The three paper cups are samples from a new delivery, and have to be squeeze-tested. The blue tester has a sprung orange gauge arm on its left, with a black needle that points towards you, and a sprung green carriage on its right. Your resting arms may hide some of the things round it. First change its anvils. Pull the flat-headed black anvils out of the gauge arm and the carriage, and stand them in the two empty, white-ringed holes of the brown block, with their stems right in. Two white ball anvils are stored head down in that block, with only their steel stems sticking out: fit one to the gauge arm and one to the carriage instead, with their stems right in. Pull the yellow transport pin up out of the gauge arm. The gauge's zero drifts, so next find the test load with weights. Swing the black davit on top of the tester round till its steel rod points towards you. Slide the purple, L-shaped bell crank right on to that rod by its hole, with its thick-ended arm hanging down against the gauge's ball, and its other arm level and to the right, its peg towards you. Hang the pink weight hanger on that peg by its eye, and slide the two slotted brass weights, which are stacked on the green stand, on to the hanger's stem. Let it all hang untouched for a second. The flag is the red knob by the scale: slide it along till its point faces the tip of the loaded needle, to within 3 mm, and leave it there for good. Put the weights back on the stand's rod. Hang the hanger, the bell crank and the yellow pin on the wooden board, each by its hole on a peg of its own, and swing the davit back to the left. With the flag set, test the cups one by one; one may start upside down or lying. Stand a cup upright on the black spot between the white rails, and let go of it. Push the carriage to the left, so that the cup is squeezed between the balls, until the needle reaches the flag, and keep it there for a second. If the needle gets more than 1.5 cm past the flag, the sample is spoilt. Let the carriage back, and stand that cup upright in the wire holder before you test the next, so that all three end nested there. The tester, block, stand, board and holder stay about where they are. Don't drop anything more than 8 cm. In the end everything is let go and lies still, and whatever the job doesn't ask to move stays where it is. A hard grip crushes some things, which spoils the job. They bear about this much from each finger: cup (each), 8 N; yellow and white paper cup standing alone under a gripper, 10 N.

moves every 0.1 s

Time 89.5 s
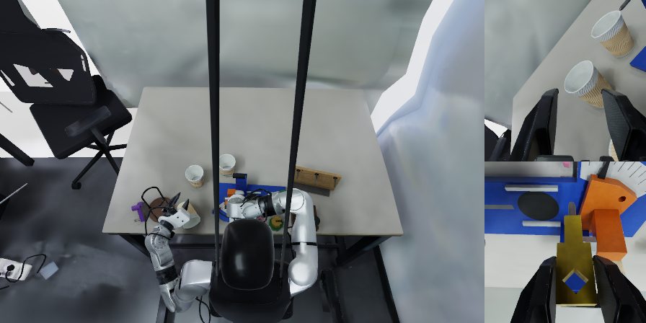C559 R497740357510584553401505510025e535684329 L446726354535516592562569464035e445739273

R538500491503502498490
R526502492
R526502492500502499490
R530501493499504499490e520491494
R539501493498506499490e527490492
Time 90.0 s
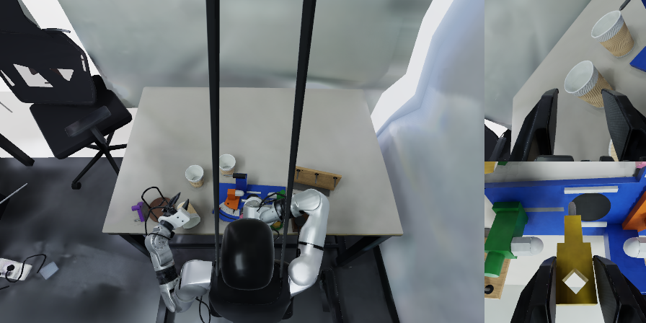C559 R512740354515583553402507517025e547681327 L446726354535516592562569464035e445739273

R527502494498503499490
R527501496497503500490
R530499497497504500490
R539497498497506500490
R525498497497503500490
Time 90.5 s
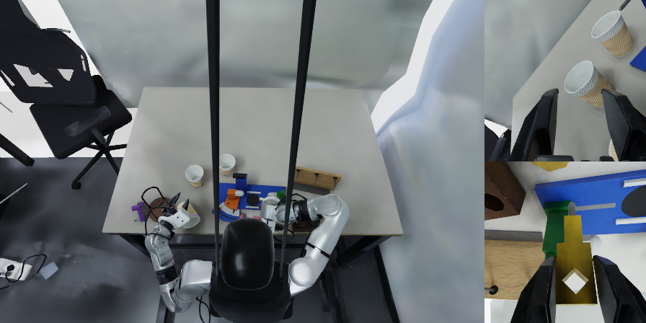C559 R528739353520585549404507527025e558678321 L446726354535516592562569464035e445739273

R525497500497502500490
R528497502497502501490
R538495505497504501490
R526497504
R525499506
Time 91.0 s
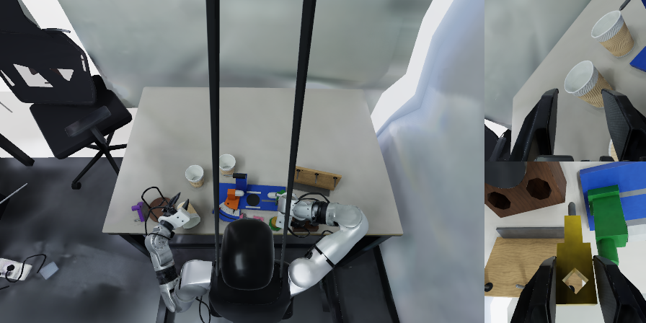C559 R541737354521587545405507532025e568676312 L446726354535516592562569464035e445739273

R528500510499499501490
R537499514
R525499511
R524502513501496501490
R523505515502495502490
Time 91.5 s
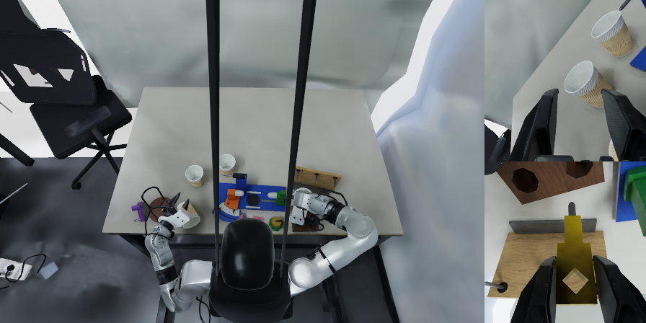C559 R553737358519587545405504532025e572676306 L446726354535516592562569464035e445739273

R527506517503496501490
R522507513502496500490
R516505511502497500490
R512504511
R508504510
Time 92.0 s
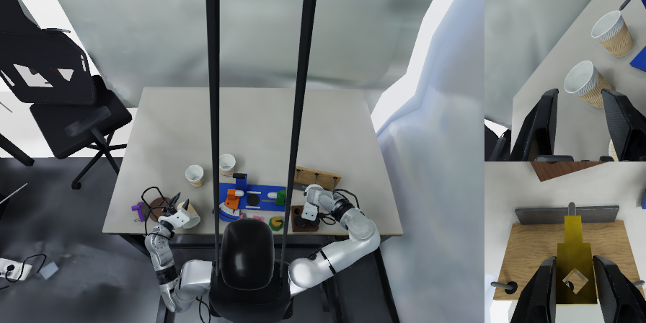C559 R562739363516586548404502529025e574677305 L446726354535516592562569464035e445739273

R506503510
R504503509500498500490
R505503509
R505503508501498500490
R504502508
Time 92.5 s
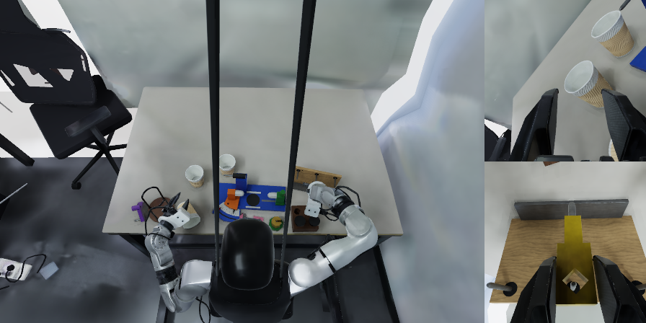C559 R565740367515586548404501528025e573678307 L446726354535516592562569464035e445739273

R503502506
R501501504
R500501502
R498501501
R498501501
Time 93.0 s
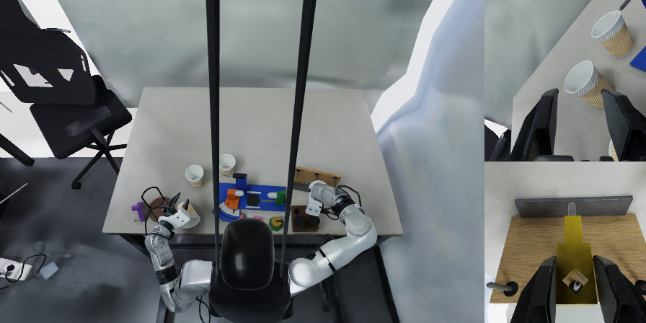C559 R565741368515586549404501528025e573678307 L446726354535516592562569464035e445739273

R498501501
hold
hold
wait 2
R501500503
R502500506
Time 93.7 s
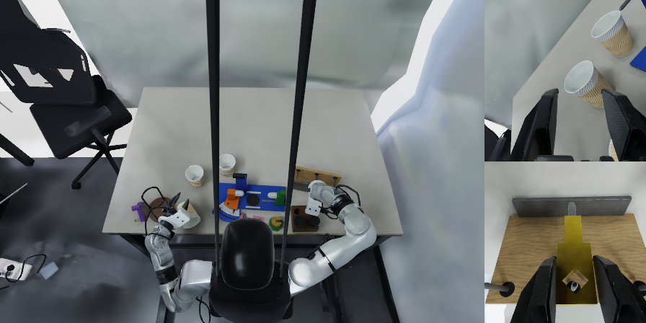C559 R565741368515586549404501527025e572678308 L446726354535516592562569464035e445739273

R502500506
R502500505
R501501505
R501501505
R501501506
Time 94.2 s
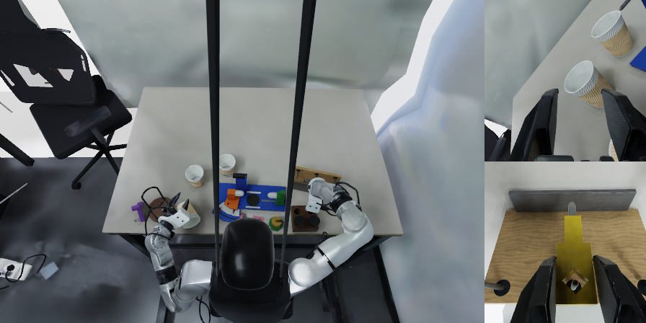C559 R566741371515586549404502526025e571679310 L446726354535516592562569464035e445739273

R502500507
R502501507
R503500508
R502500505
R502500506
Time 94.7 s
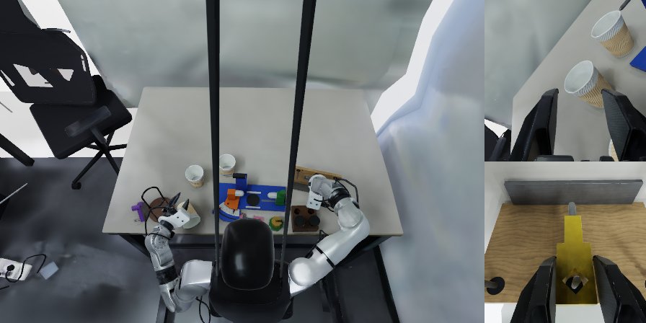C559 R567742374515586549403502526025e569679313 L446726354535516592562569464035e445739273

R501500506
R501501508
R502500505
R501499502
R501499500
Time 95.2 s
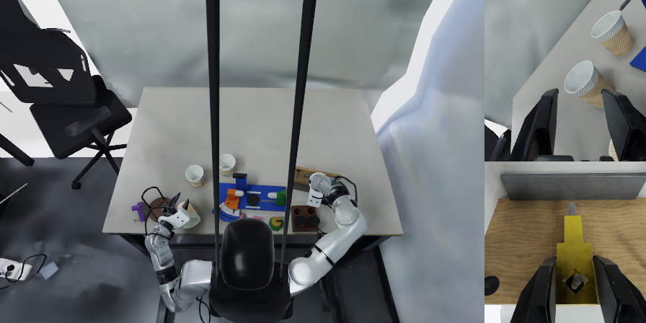C559 R567742376515586549403502526025e568680314 L446726354535516592562569464035e445739273

hold
hold
hold
hold
hold
hold
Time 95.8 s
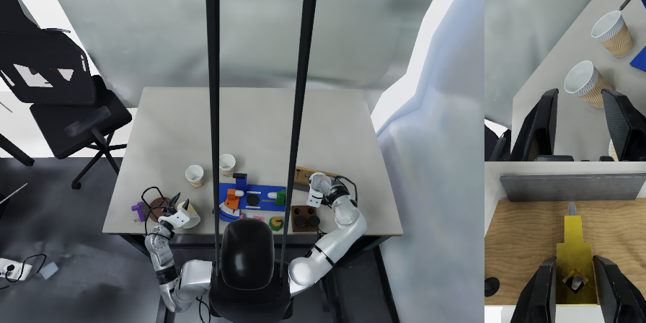C559 R567742376515586549404502527025e568680314 L446726354535516592562569464035e445739273

R500500501
R500502500
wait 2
R500502499499499500515
R499502499499499500515
R500502499499499499511
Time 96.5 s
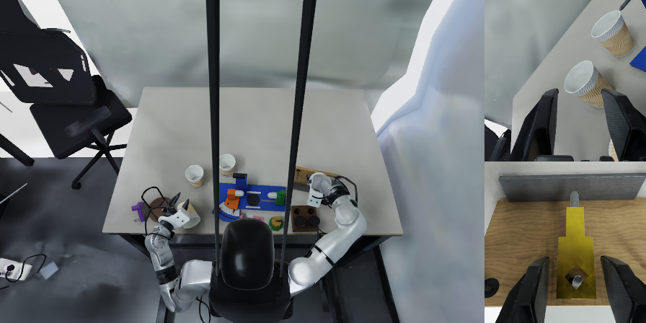C559 R567742376514586549404501527037e568680314 L446726354535516592562569464035e445739273

hold
hold
hold
hold
R499493496
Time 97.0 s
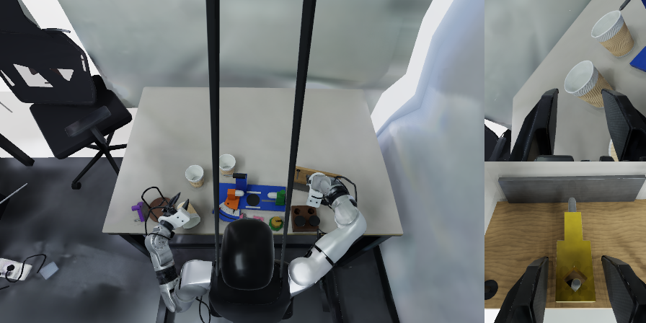C559 R567743376515586549404501526038e568680314 L446726354535516592562569464035e445739273

R498485492
R496479489
R495479488
R483468492498504507500
R472455496497509513500
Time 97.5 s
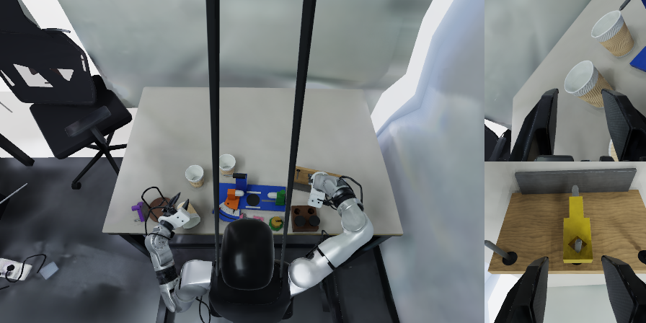C559 R565732373515586548404500530038e569675310 L446726354535516592562569464035e445739273

R463453500496512518492
R461459500495513520492
R460466501495514520491
R460468502495514521495
R460471503496514521494
